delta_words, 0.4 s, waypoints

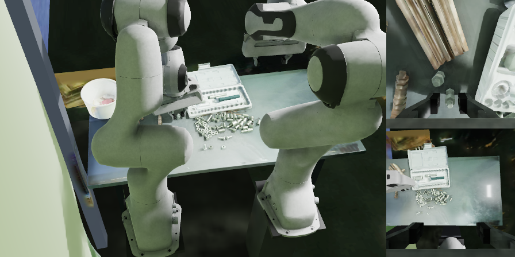R 262 833 1046, -1 100 -2, 99 2 15, 78. L -50 1117 1072, 8 98 -20, 93 0 38, 26. Camera 1137, 0 74 67, 100 -1 0

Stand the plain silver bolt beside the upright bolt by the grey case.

L right 2 up 33 near 10 cw 3 open 3
